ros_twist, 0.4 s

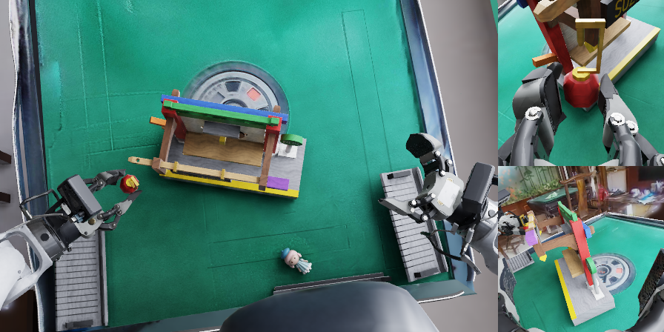R 338 -216 291, 62 77 17, 78 -59 -21, 120. L 375 225 204, 50 -82 -27, -86 -48 -15, 31. Camera 216 33 1147, 17 -2 -98, -13 -99 0

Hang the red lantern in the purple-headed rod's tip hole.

right_twist: {linear: {x: 0.000, y: 0.000, z: 0.000}, angular: {x: 0.00, y: 0.00, z: 0.00}}
right_gripper: {position: 0.121}
left_twist: {linear: {x: 0.067, y: 0.006, z: 0.048}, angular: {x: -0.56, y: -0.05, z: -0.53}}
left_gripper: {position: 0.000}
